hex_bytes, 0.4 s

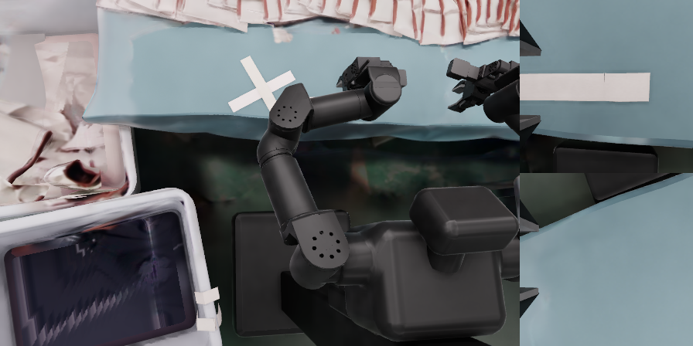R 788 1048 388, 0 100 0, 32 0 95, 54. L 429 1085 392, 0 100 0, 4 0 -100, 58. Camera 1149, 16 98 13, 99 -16 0

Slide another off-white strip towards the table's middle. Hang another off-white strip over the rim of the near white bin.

8008008008008008007D389E804A087F77FF7FE73B
